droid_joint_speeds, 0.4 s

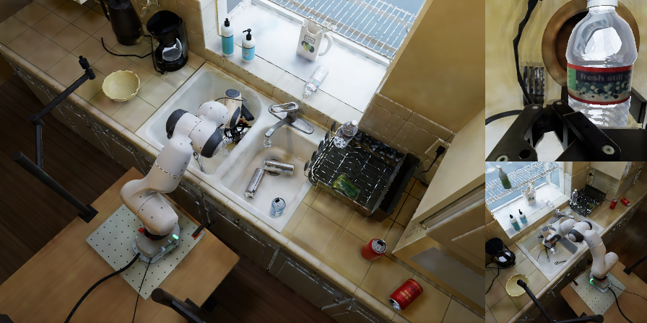R joints -1 46 13 -101 -18 141 -138, 609 121 -223, -10 -4 -99, -31 -95 7, 64. Camera -113 -530 1410, 35 28 -89, 64 -77 1

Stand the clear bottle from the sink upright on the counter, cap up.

[0.06, -0.58, -0.05, -0.42, -0.12, 0.05, 0.24, 0.73]
